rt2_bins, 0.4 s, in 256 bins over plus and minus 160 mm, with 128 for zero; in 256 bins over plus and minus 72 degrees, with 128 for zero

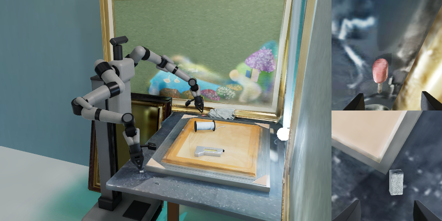R 312 -427 42, 15 10 -98, 50 -87 -1, 39. L 440 488 55, 27 22 -94, -23 96 16, 41. Camera 899 -1661 847, -31 89 -34, 94 33 0

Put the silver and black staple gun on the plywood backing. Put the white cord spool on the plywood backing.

0 131 131 110 128 129 128 143 133 133 110 128 128 128 135
